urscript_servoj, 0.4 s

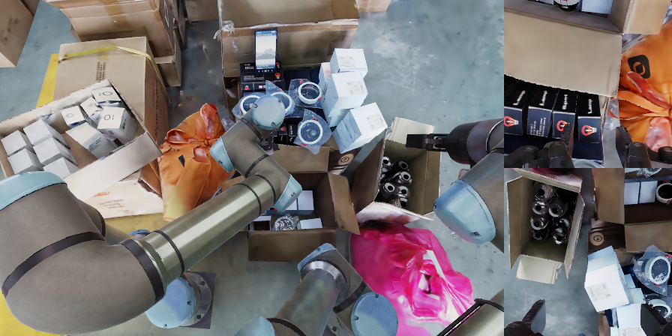R joints 44 -127 110 -96 -71 -41, 375 -323 726, 48 -3 -87, 1 100 -3, 88. L joints 47 -89 118 -132 -71 -57, 516 75 474, 36 11 -93, -30 96 0, 43. Camera 49 55 1268, 40 3 -92, 8 -100 1
servoj([0.7616, -2.2118, 1.9189, -1.6819, -1.2438, -0.7221]) # right
rq_move(0) # right
servoj([0.8227, -1.5546, 2.0638, -2.2984, -1.2439, -0.9968]) # left
rq_move(129) # left

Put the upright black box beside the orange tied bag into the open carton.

servoj([0.8178, -1.4427, 2.1672, -2.5095, -1.2426, -1.0022]) # left
